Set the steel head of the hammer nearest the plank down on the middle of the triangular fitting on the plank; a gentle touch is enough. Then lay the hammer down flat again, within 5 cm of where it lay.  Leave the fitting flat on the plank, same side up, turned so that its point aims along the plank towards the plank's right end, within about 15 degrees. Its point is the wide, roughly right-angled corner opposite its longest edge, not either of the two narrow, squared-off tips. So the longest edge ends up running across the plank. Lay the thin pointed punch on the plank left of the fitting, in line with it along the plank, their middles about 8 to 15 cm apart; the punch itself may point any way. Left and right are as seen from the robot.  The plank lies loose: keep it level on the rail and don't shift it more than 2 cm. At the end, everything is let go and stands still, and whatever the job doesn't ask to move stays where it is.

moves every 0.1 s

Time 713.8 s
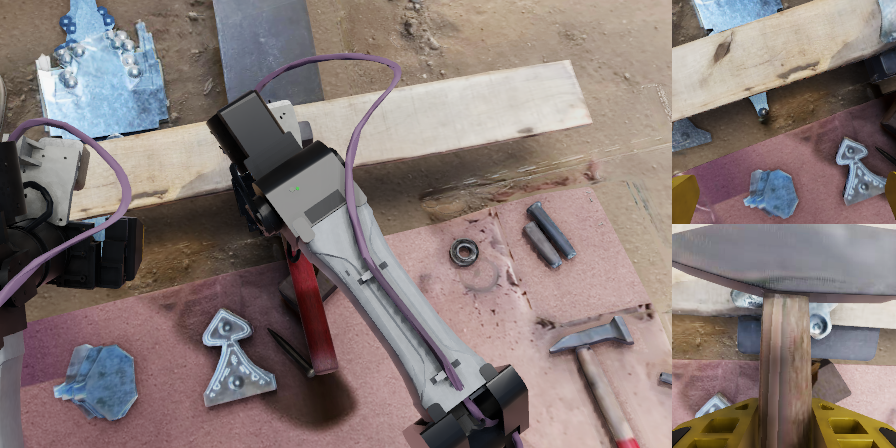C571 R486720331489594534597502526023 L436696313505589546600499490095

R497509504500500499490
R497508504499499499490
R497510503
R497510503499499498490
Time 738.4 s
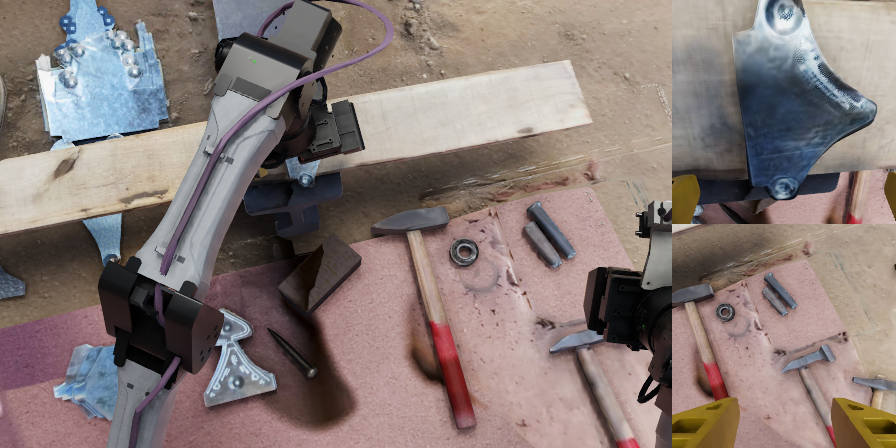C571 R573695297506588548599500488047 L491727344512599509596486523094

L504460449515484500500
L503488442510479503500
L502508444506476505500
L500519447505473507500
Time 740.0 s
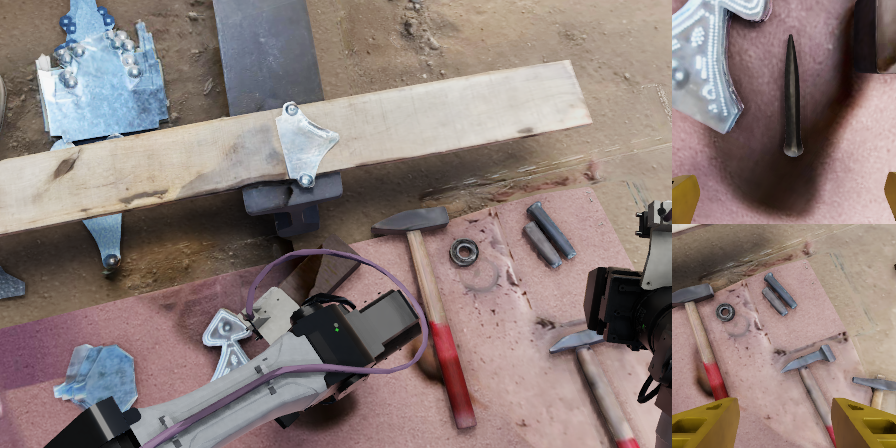C571 R573695297506588548599500488047 L492752287484598514571501570094

L496501503503499502500
L495501502502499503500
L495500502502499503500
L495500502502499503500
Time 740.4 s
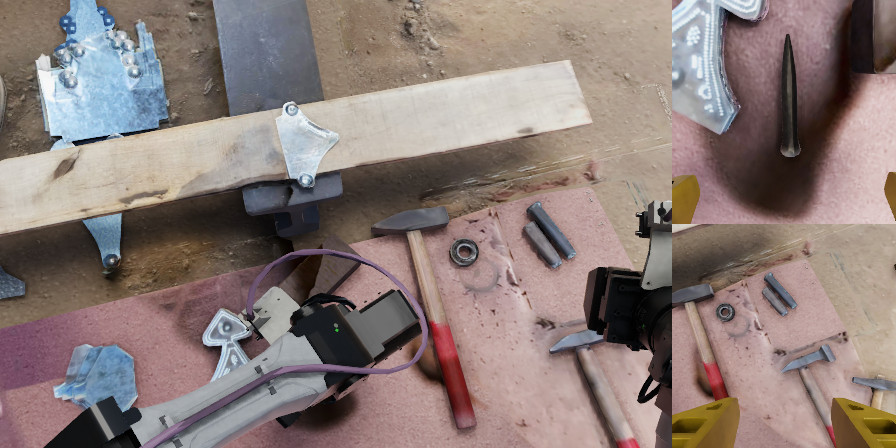C571 R573695297506588548599500488047 L492752287485598515571501571094

L495500502502499503500
L495500502502499503500
L495500502502500503500
L495500502502500503500
L495500502502500503500
L495500502502500503500
L495500502501500503500
L495500502501500503500
L495500501
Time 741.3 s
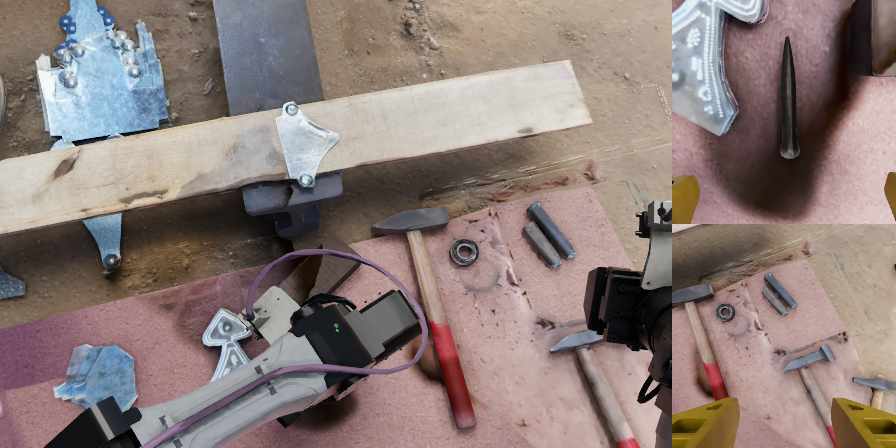C571 R573695297506588548599500488047 L492752287484598515571500571094

L496500501
L496500501
L496500501
L496500501
L496500501
L496500501
L497500500
L497500499
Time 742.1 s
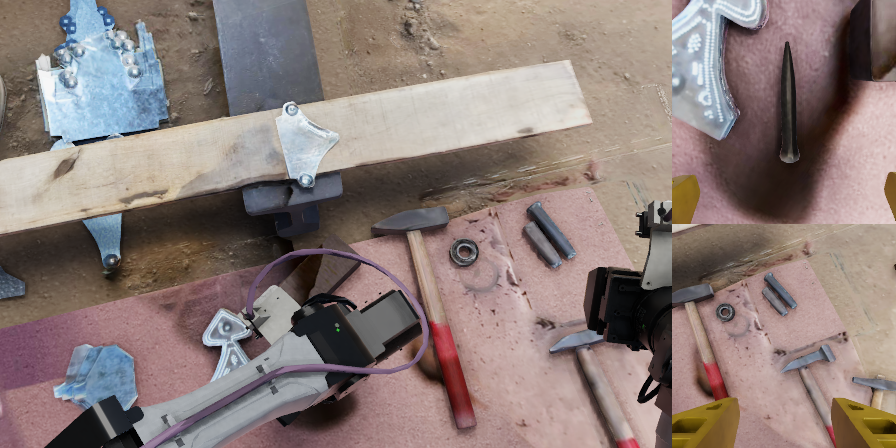C571 R573695297506588548599500488047 L491752288483597516571501571094

L498500499
L497500499
L497502500500500501460
L497505500500500501460
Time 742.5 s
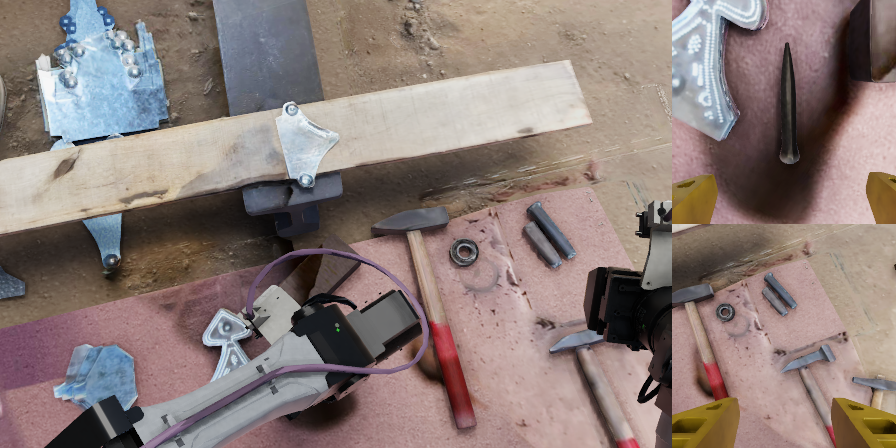C571 R573695297506588548599500488047 L491752288483597516571501571065

L497507501500500501460
L497509501500500500475
L499510503500500500485
L499509504
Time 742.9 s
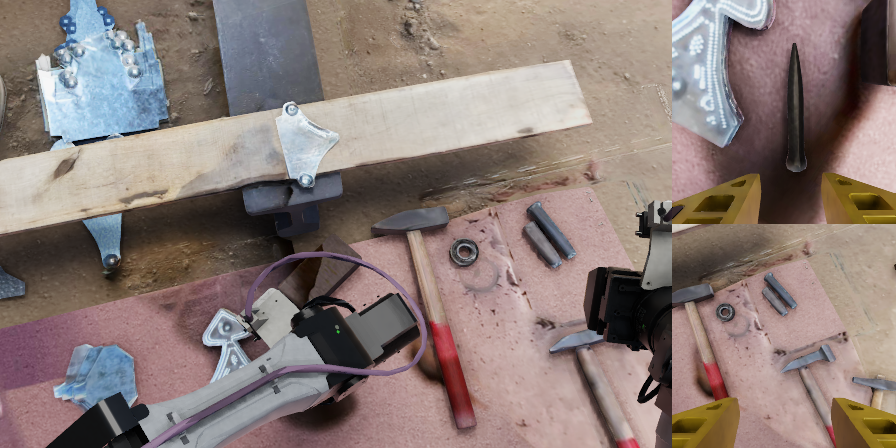C571 R573695297506588548599500488047 L490755287482597516571502571031

L499509505
L498509505
L498508505
L499509505
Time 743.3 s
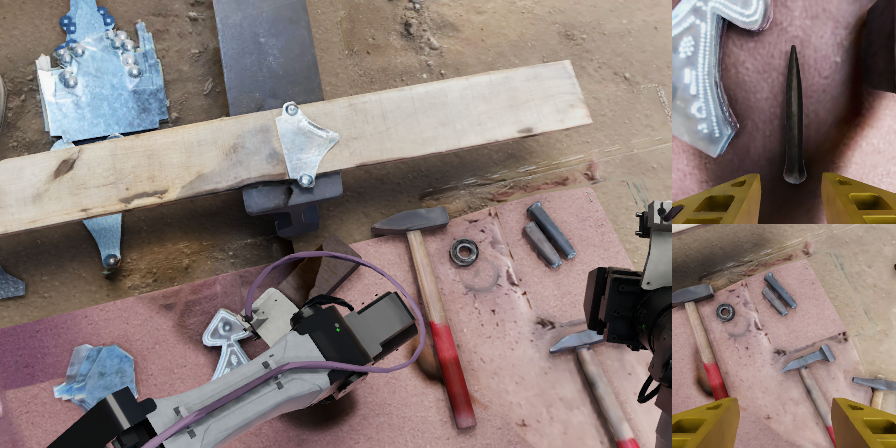C571 R573695297506588548599500488047 L490757288482597516570502571031

L499510504
L499509504
L499509504
L499509504
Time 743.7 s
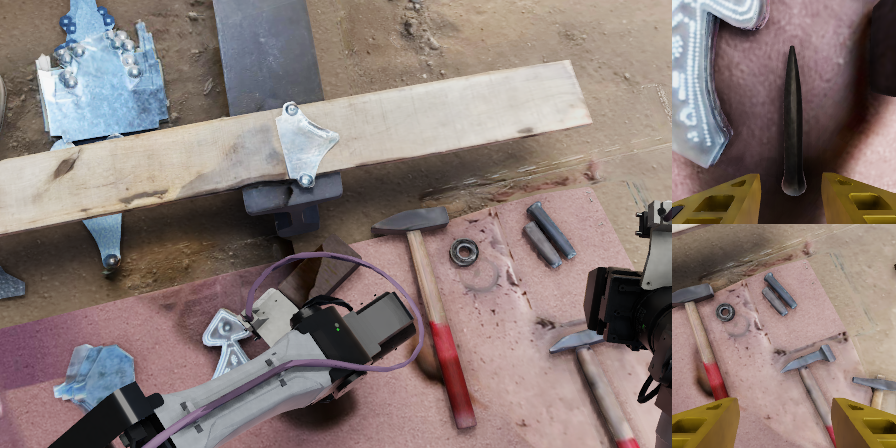C571 R573695297506588548599500488047 L490759288482597516570502571031

L499509503
L499510503
L500510503
L500509503
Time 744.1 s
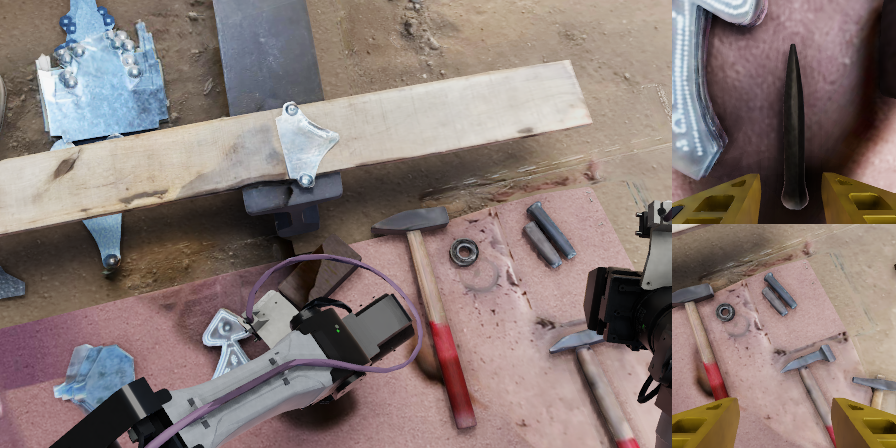C571 R573695297506588548599500488047 L490762288481597516570502571031

L500509503
L500509503
L499509503
L499510503
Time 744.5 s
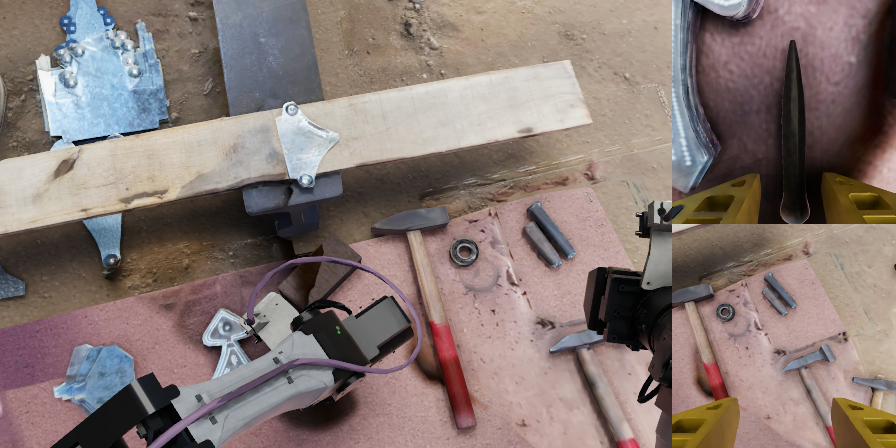C571 R573695297506588548599500488047 L490765288482597516570502571031

L499510503
L499509503
L499509503
L500500500
hold
L500499500
hold
L500499500500500500495
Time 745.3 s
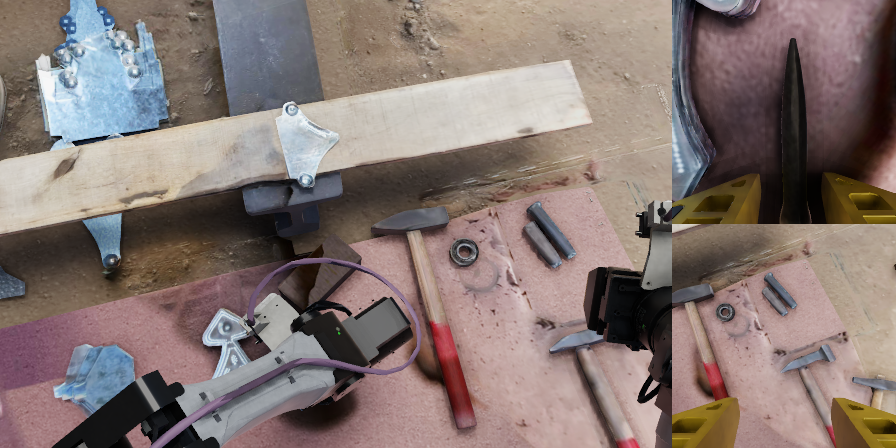C571 R573695297506588548599500488047 L490766288482597516570502571030

L500499500500500500495
L499499499500500500491
L499499498499500501491
L498499498499500501491
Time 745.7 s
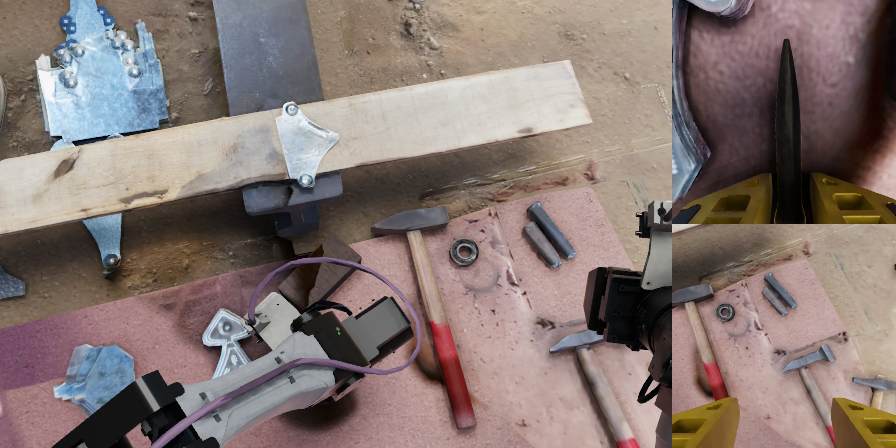C571 R573695297506588548599500488047 L490766289482597516570501571018

L498499498499500501491
L498499499499500500493
L498499499499500500494
L499499498499500500495
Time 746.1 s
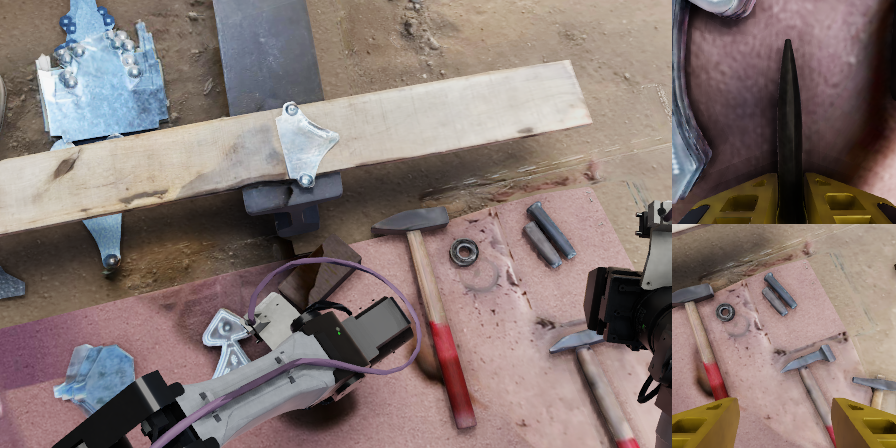C571 R573695297506588548599500488047 L490766289482597516570501571014

L499499498499500500495
L499489498499500500506
L499479498
L499460499
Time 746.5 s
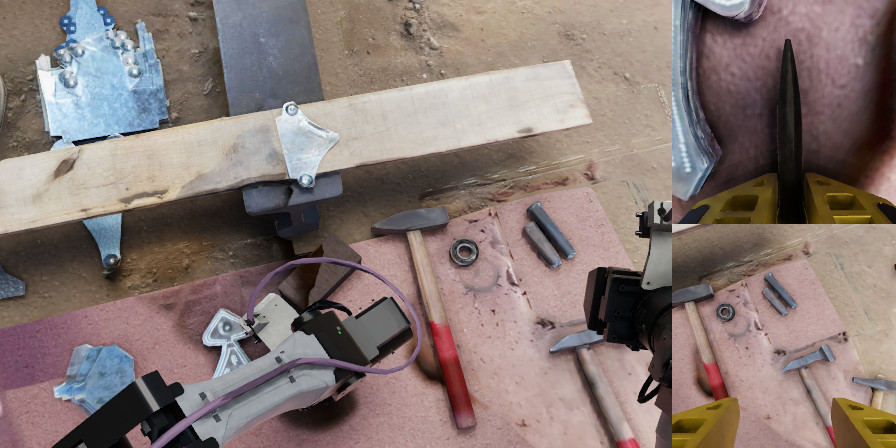C571 R573695297506588548599500488047 L489765288480597515570504571014

L501442502
L497426511502500498500
L489421517
L476430530502500500500
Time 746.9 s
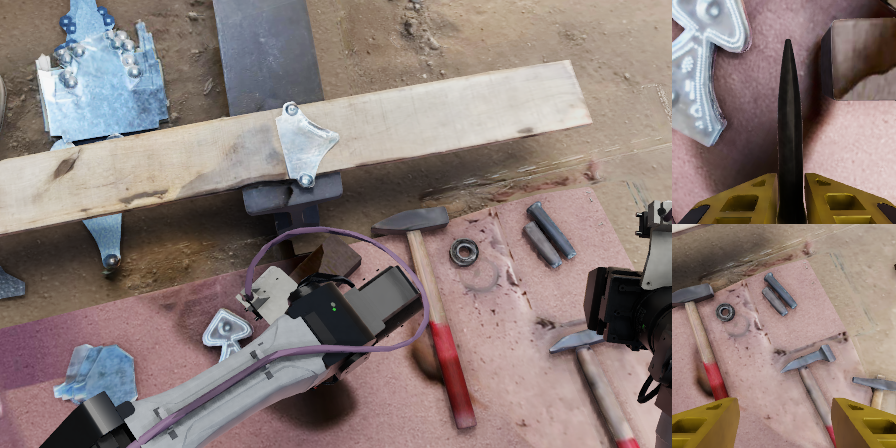C571 R573695297506588548599500488047 L491745294484597518569498572014

L467440539502501501500
L462453548503503502500
L463459554504504501500
L466464559505506501500
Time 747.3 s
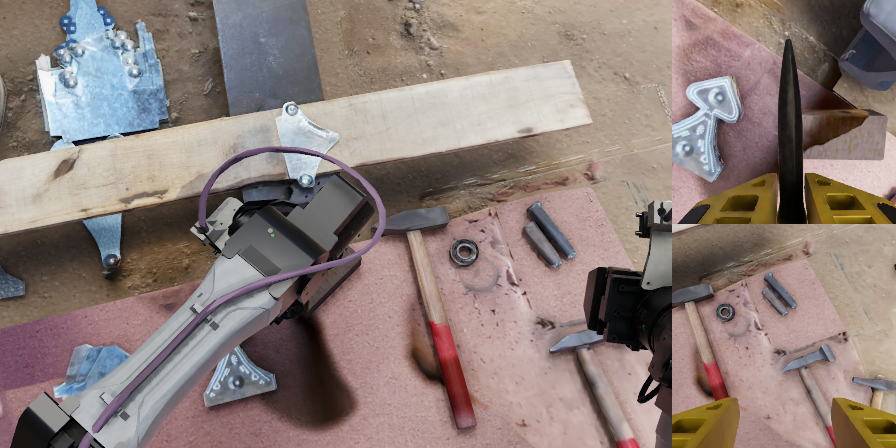C571 R573695297506588548599500488047 L481730311485596522566494575014

L468469562504506501500
L470472563504507501500
L471472564505507500500
L476481555503506500500
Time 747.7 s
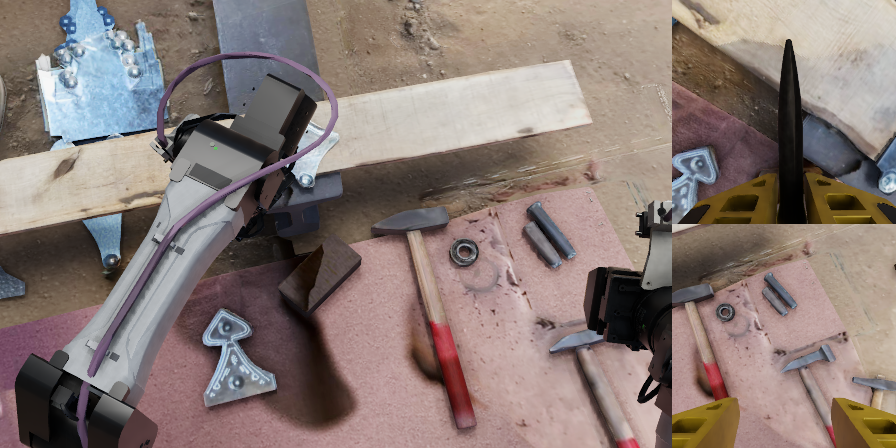C571 R573695297506588548599500488047 L471722333485595526567490574014

L482490547501506500500
L492501527497506500500
L499508514496505499500
L502504504497504499500
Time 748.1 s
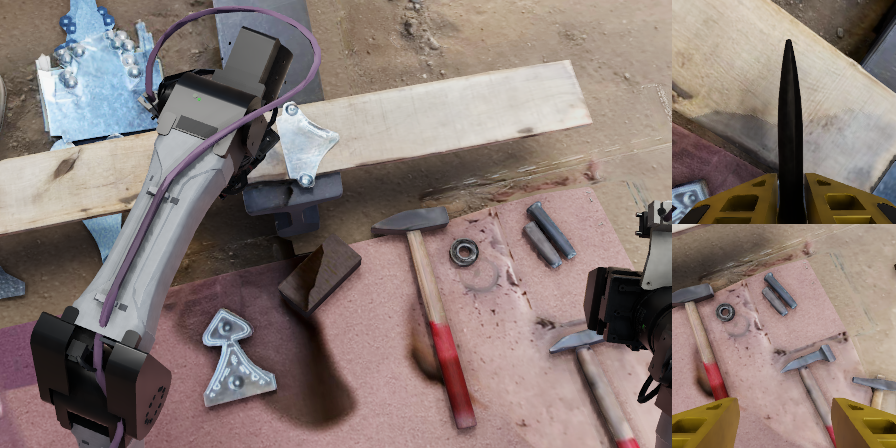C571 R573695297506588548599500488047 L468724342483596524569494572014

L503498503500503498500
L503494504501502497500
L503493504502502497500
L503493505502502497500
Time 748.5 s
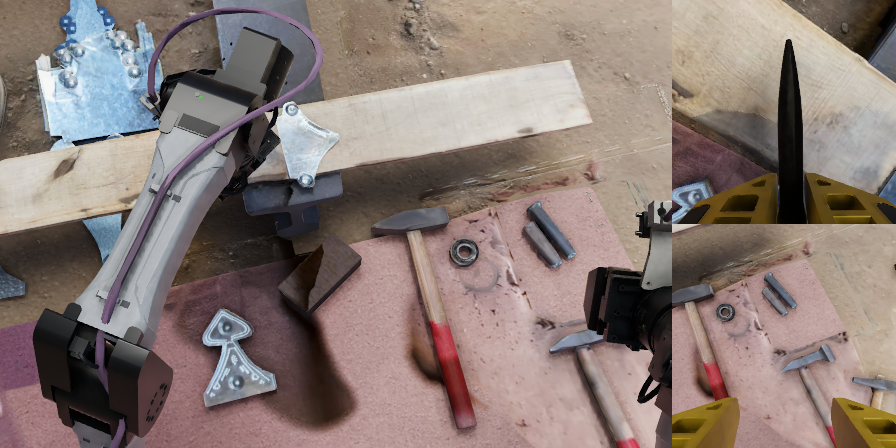C571 R573695297506588548599500488047 L468724342482596523570496572014

L503494505502501497500
L503494505502501497500
L503494505502501497500
L503494505503501497500
L503495505503501497500
L503495505502501497500
L503495504502501497500
L503495504502501497500
L503495505502501497500
L503495505502501497500
L503495505502501497500
L503495505503501497500
L503495505503501497500
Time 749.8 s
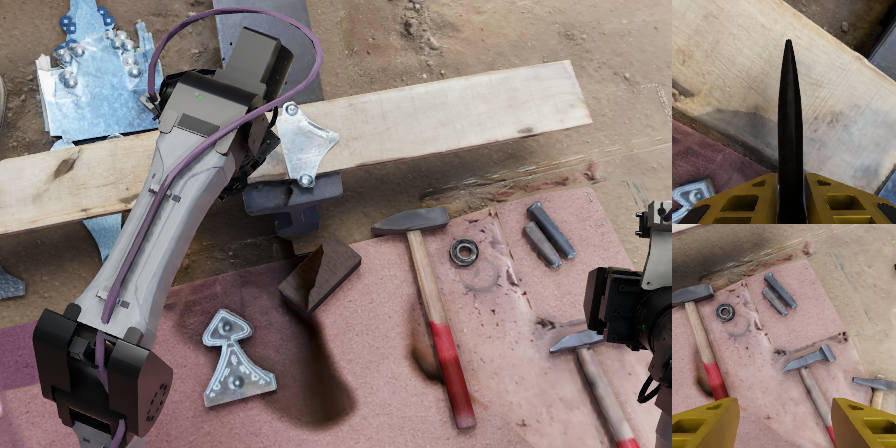C571 R573695297506588548599500488047 L468724342483596522570496571014

L503495505502501497500
L502495504502501497500
L502495504502501497500
L502495504502501498500
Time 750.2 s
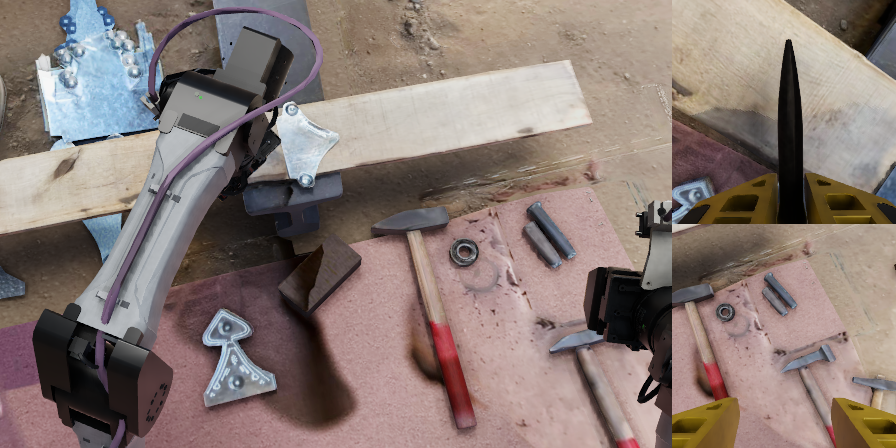C571 R573695297506588548599500488047 L468724342483596522570496571014

L501495504
L501495504
L501495504
L502498505
L502501506501500498500
L502503506
L502505507500500498500
L502506507500500498500
L502506507500500498500
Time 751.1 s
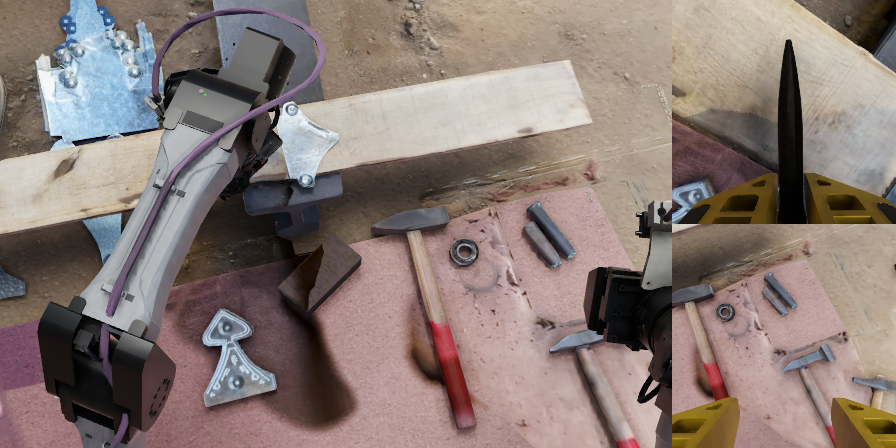C571 R573695297506588548599500488047 L468727342483596520570498571014

L502506507500500498500
L502506507500500498500
L502505507
L502506507500500498500
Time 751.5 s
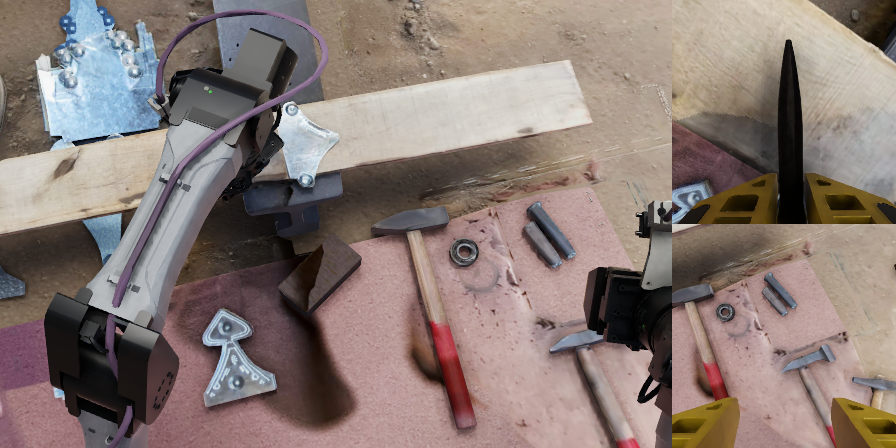C571 R573695297506588548599500488047 L468729342482597518570500571014

L502506507500500499500
L502506507
L502506507500500499500
L502505507500500499500
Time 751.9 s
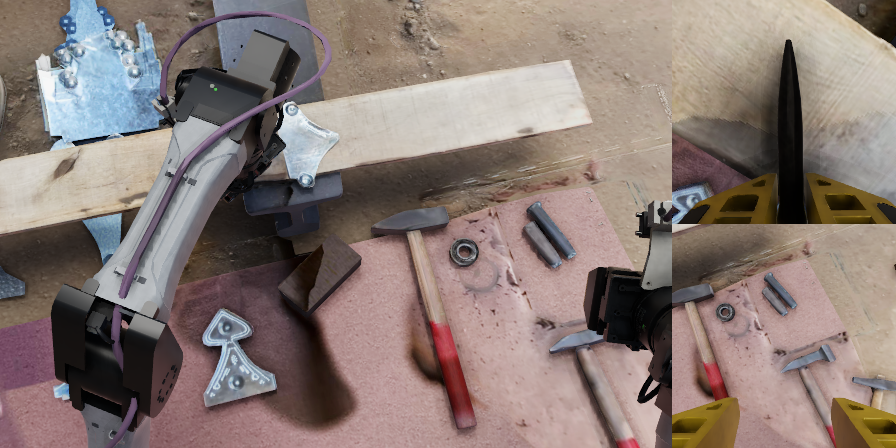C571 R573695297506588548599500488047 L468732342481597515570503571014

L502504507
L502505507500500498500
L502505507500500498500
L502505507
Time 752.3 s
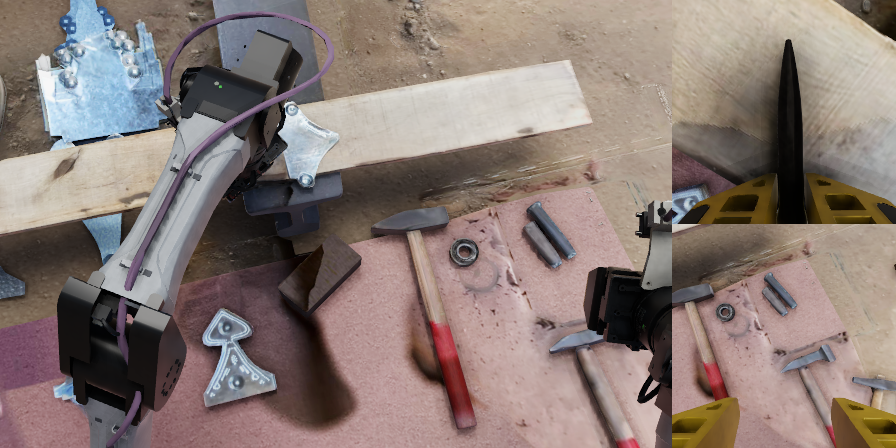C571 R573695297506588548599500488047 L469734343481597513570504571014

L502507506500500499500
L502510506
L500500500
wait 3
L501500501501500500521
L501500501501500500521
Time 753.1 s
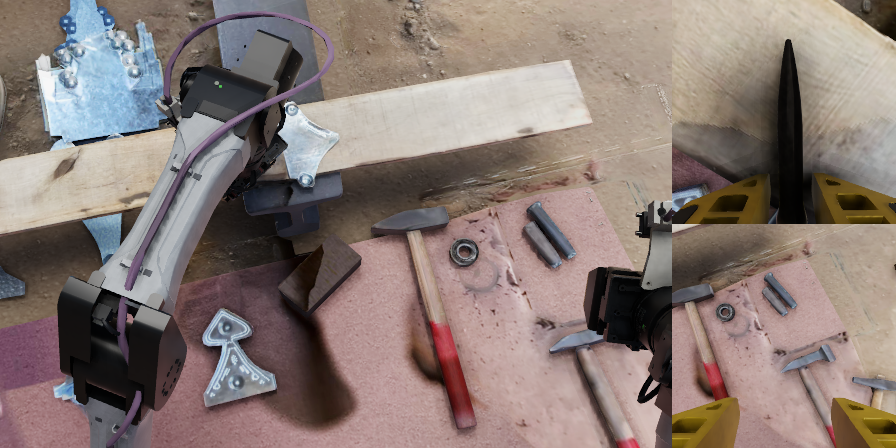C571 R573695297506588548599500488047 L468734342480597513570505571027

L501500501501500500513
L502501503
L502501503
L502501503
L502491502504500498500
L502481500506500497500
L497463495511504495500
L492445489515507494500
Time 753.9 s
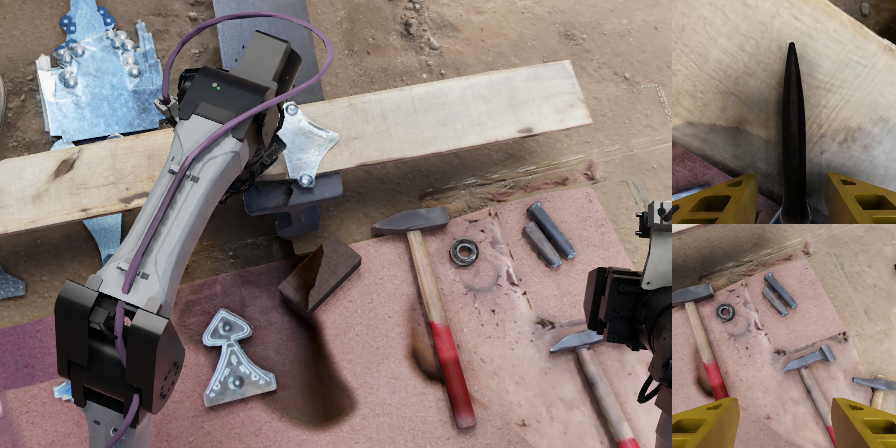C571 R573695297506588548599500488047 L468732342481597516571503570034

L480432476516517494500
L469428469516525496500
L459440460513535500500
L457452458510542503500
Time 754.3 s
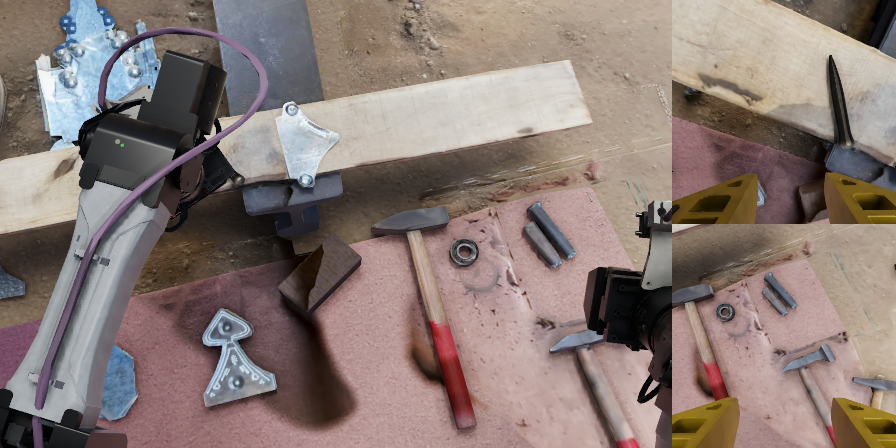C571 R573695297506588548599500488047 L456711331490594532584491553034

L457461457509547507500
L459463458509550509500
L467467463509546509500
L475471468509543509500
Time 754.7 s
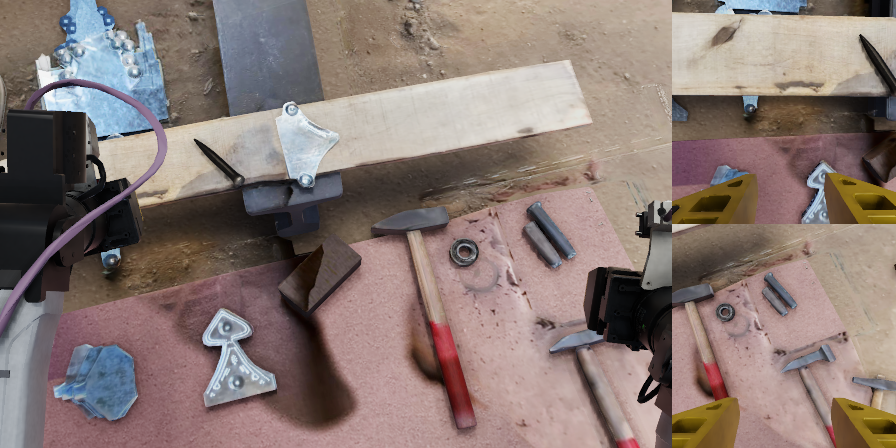C571 R573695297506588548599500488047 L439700318497591542598495518034

L488482476506535507500
L495489483504527505500
L503494491503519502500
L505496495503512500500
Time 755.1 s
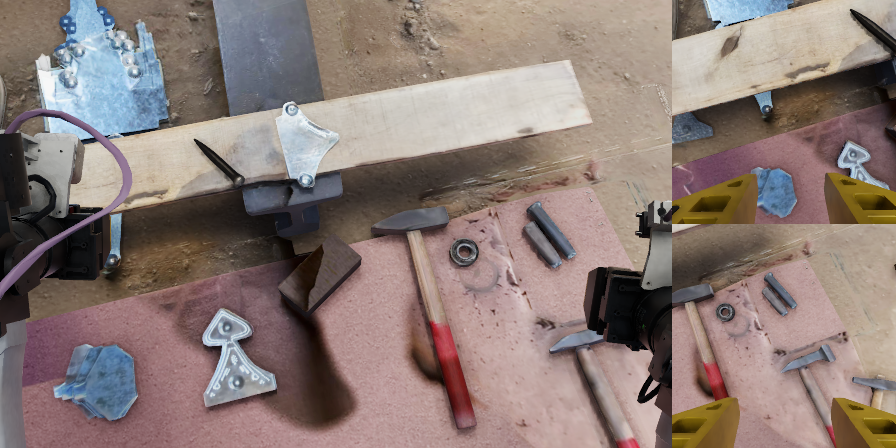C571 R573695297506588548599500488047 L435697314502590544600500495034

L506495497503508499500
L505495497503505499500
L504494497503503499500
L503494498504502499500
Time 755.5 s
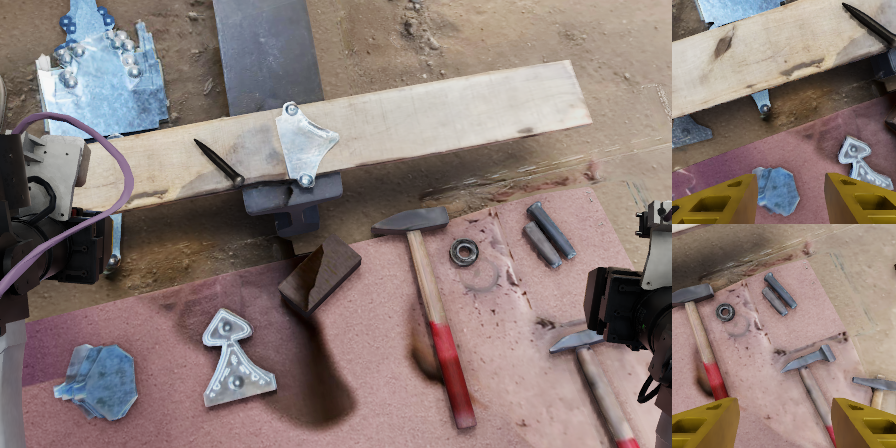C571 R573695297506588548599500488047 L435697313504590543600500491034

L503494499504502499500
L503494499504502499500
L503494499504502499500
L503494499504501498500
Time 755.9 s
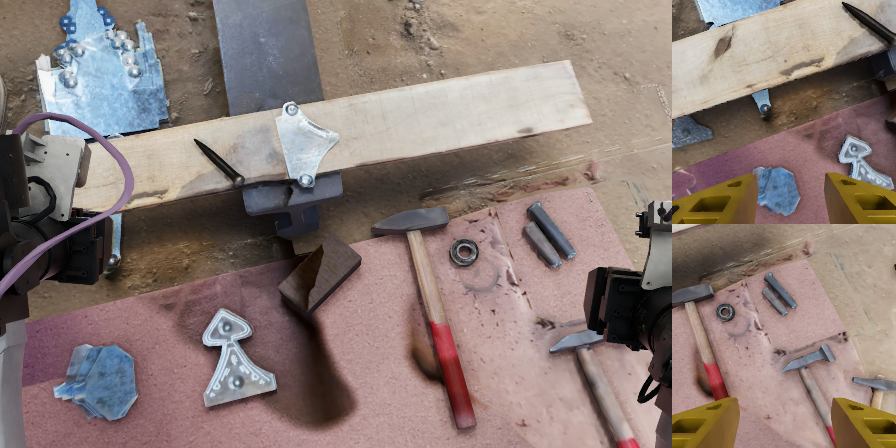C571 R573695297506588548599500488047 L435697313504590543600500491034

L503494499504501498500
L503494499504501498500
L503494499504501499500
L503494499504501499500
L503494499504501499500
L503494499504501499500
L503494499504501499500
L503494499504501499500
L502495501503501499500
L502497502
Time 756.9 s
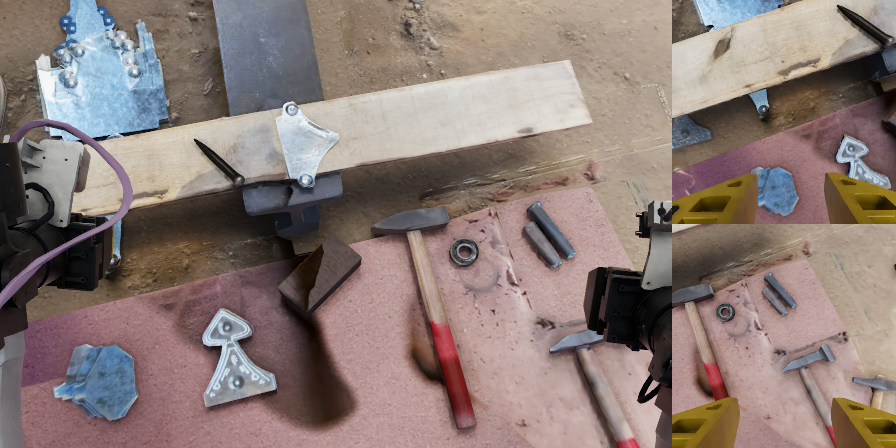C571 R573695297506588548599500488047 L436696312505589545600499491034

L501499504
L501499503
L501499503
L500499503
L501499504
L501499503
L500499503
L501499503
L500499503
L500499503
L500499503
L500499503
L500499503
L500499503
L500499503
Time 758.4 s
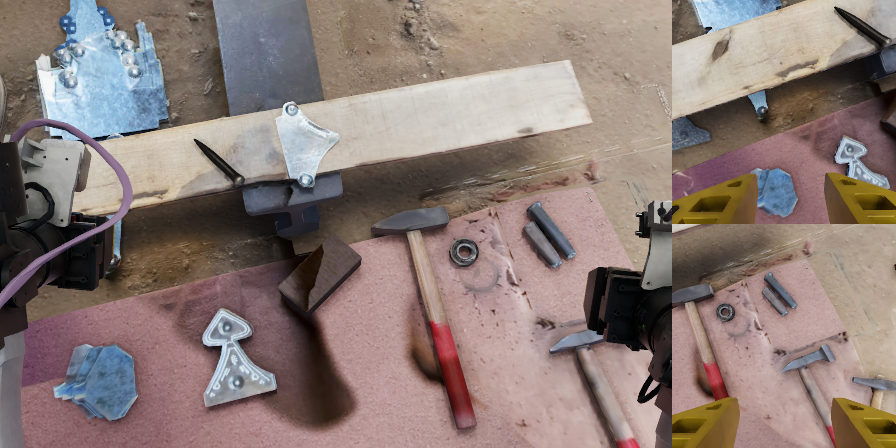C571 R573695297506588548599500488047 L436696312505589545600499490034

done
